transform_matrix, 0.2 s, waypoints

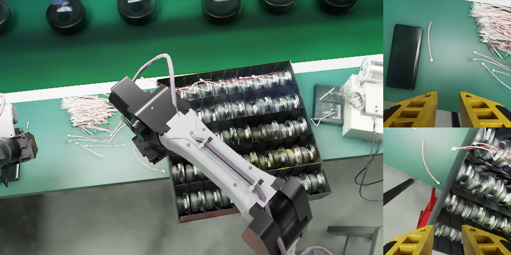R 286 -1 195, 13 3 -99, 49 -87 4, 27. L 342 337 153, 45 6 -89, 17 -99 1, 20. Camera 25 -47 919, 38 -3 -92, -11 -99 -2
right matrix: 0.864 0.486 0.128 0.286 0.487 -0.873 0.030 -0.001 0.126 0.037 -0.991 0.195; gripper: 0.027
left matrix: 0.877 0.166 0.450 0.342 0.153 -0.986 0.065 0.337 0.455 0.012 -0.890 0.153; gripper: 0.020

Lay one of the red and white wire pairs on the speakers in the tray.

right matrix: 0.809 0.584 0.071 0.293 0.584 -0.811 0.021 0.059 0.070 0.025 -0.997 0.155
left matrix: 0.874 0.204 0.441 0.354 0.187 -0.979 0.082 0.356 0.448 0.011 -0.894 0.113
